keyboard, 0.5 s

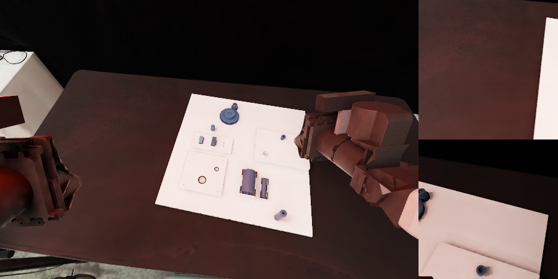R 237 435 264, -10 56 82, 99 0 13, 27. L -215 305 106, -3 67 74, 100 1 3, 23. Camera 528, 1 85 53, 100 -1 0

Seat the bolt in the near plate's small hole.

R> a1 f7 s1 x1 L> f13 w6 k1
